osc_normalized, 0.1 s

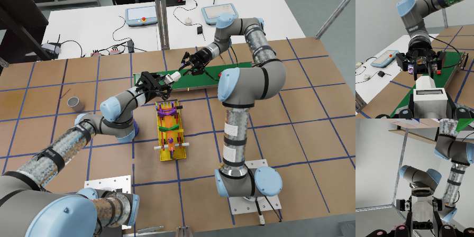R 524 -86 337, -62 78 10, -78 -58 -25, 29. L 460 -14 365, 62 -70 -36, -79 -57 -24, 39. Camera -36 -11 1019, 42 -3 -91, -11 -99 -2

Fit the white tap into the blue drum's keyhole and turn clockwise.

[-0.010, 0.014, 0.001, 0.000, 0.000, 0.000, -0.18, 0.000, 0.000, 0.000, 0.000, 0.000, 0.000, 0.99]
